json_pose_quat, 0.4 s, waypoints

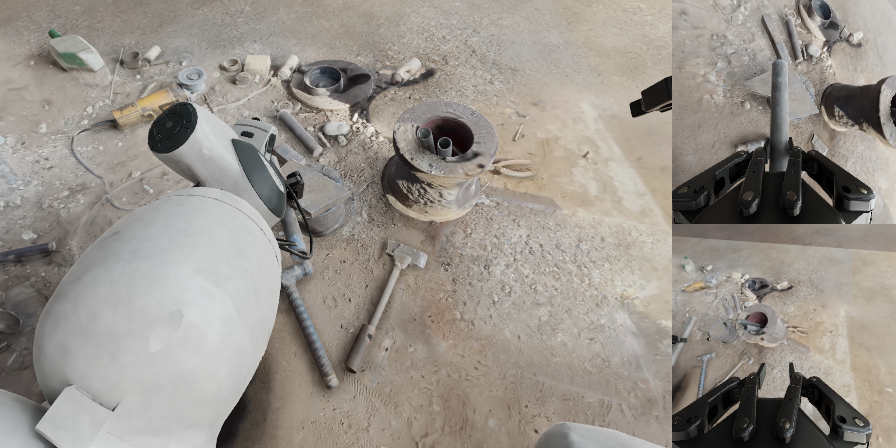R 461 -414 467, 53 18 -83, 27 -96 -4, 42. L 477 122 215, 38 -22 -90, 32 -88 35, 31. Camera -16 -3 845, 59 3 -81, 3 -100 -2
{"right": {"position": [0.461, -0.414, 0.467], "rotation": [0.059, -0.949, -0.122, -0.285], "gripper": 0.042}, "left": {"position": [0.477, 0.122, 0.215], "rotation": [0.149, 0.955, 0.194, 0.168], "gripper": 0.031}}

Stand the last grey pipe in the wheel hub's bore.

{"right": {"position": [0.461, -0.414, 0.466]}, "left": {"position": [0.503, -0.079, 0.384], "rotation": [0.420, 0.875, 0.241, 0.000], "gripper": 0.000}}
